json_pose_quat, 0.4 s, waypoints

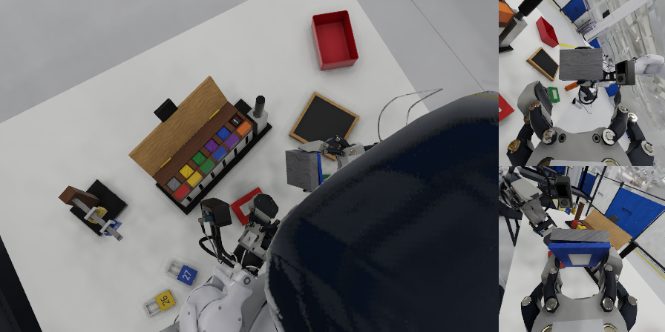R 336 -101 183, 43 90 -3, 85 -39 35, 71. L 307 -38 185, 41 -91 0, -45 -20 87, 106. Camera 260 71 1023, 16 -10 -98, -54 -84 0
{"right": {"position": [0.336, -0.101, 0.183], "rotation": [0.264, -0.529, -0.485, -0.644], "gripper": 0.071}, "left": {"position": [0.307, -0.038, 0.185], "rotation": [0.630, 0.707, -0.036, 0.319], "gripper": 0.106}}

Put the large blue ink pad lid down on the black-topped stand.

{"right": {"position": [0.336, -0.094, 0.185], "rotation": [0.266, -0.520, -0.479, -0.655], "gripper": 0.029}, "left": {"position": [0.307, -0.037, 0.186], "rotation": [0.630, 0.707, -0.038, 0.320], "gripper": 0.107}}
